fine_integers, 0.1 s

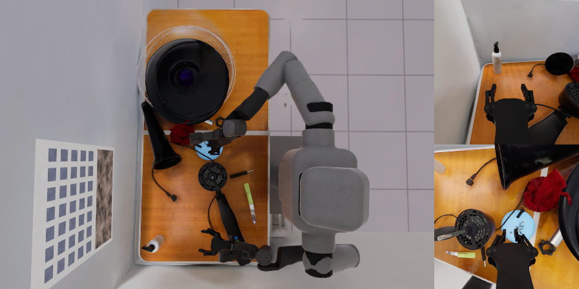R 359 -136 86, 38 26 -89, 18 -96 -20, 23. L 380 248 140, 94 -11 -31, -11 -99 0, 71. Camera 323 -89 1407, 0 -5 -100, -100 -2 0
35853,-13573,8576,-28350,-1980,-5960,2287,38021,24790,13958,24869,-1356,18021,7061

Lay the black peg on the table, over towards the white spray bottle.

38174,-14070,6316,-30507,864,-6005,2187,36555,24358,13962,24897,-1323,17990,7050
